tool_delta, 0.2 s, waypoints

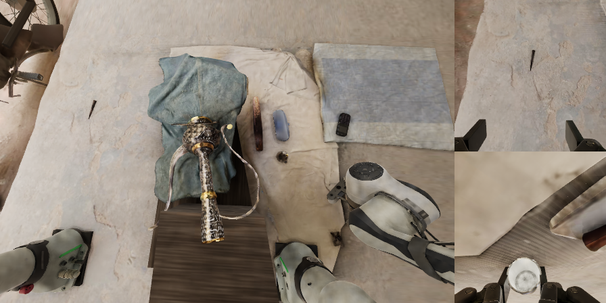R 532 663 -152, 48 71 -51, 73 0 68, 34. L -718 294 89, 3 88 47, 100 -1 -4, 88. Camera 685, -2 98 20, 100 2 0

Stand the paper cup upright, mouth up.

R499500498501500500466
